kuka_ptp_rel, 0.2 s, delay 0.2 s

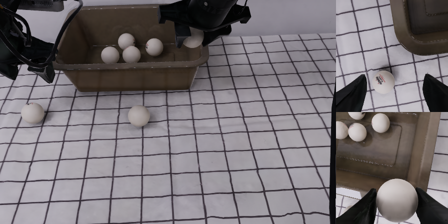R joints 26 114 -90 0 41 17, 448 -65 136, 41 22 -88, 21 -97 -15, 39. L joints -12 104 -71 -2 41 -1, 403 214 105, 31 -5 -95, -16 -99 0, 61. Camera -16 -33 443, 69 2 -73, 0 -100 -3

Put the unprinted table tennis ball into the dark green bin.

R: PTP_REL {A1 1.12, A2 5.57, A3 -7.26, A4 -0.16, A5 1.74, A6 3.03}
R: GRIP(34.3)
L: PTP_REL {A1 0.52, A2 -0.47, A3 2.46, A4 -0.46, A5 -1.95, A6 0.96}
L: GRIP(61.6)
